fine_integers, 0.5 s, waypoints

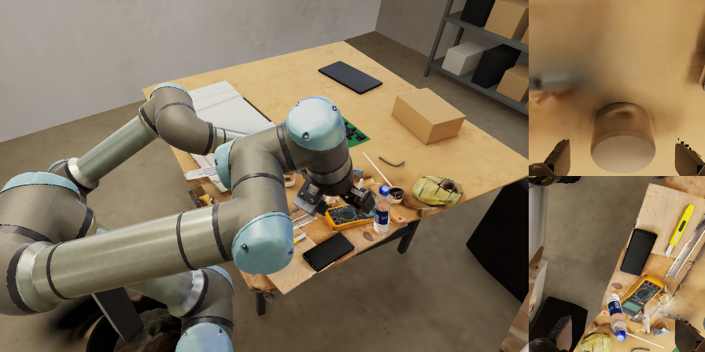R 368 -356 425, 46 0 -89, -1 100 0, 88. L 889 -40 36, 48 -13 -87, 26 97 0, 87. Camera -129 -574 993, 54 47 -69, 65 -76 0
36810,-35567,42528,-87,26651,35,8758,88903,-4004,3626,3401,25974,-904,8721

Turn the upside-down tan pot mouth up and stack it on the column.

36810,-35566,42529,-88,26651,34,8760,88870,-3938,2261,3429,26055,-817,4529
